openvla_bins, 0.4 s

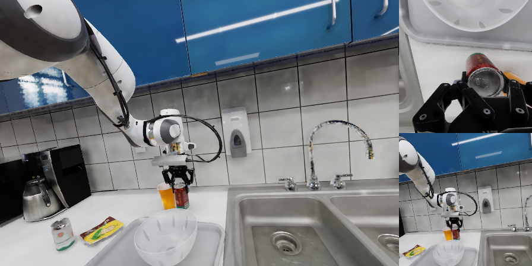R -80 247 676, 12 99 12, -97 8 24, 58. Camera 430, -14 -98 -11

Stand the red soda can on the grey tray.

83 135 121 126 111 126 53
